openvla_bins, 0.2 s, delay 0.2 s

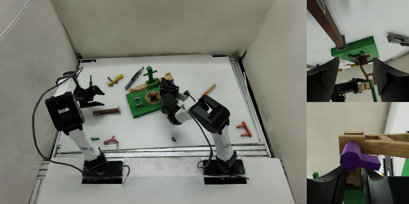R 62 -119 1008, 15 -85 50, 5 52 86, 24. L -303 -14 1033, 38 31 87, -7 -93 36, 62. Camera 964, -3 -53 -85

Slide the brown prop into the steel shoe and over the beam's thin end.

128 128 128 128 128 128 0 130 129 131 128 129 128 179
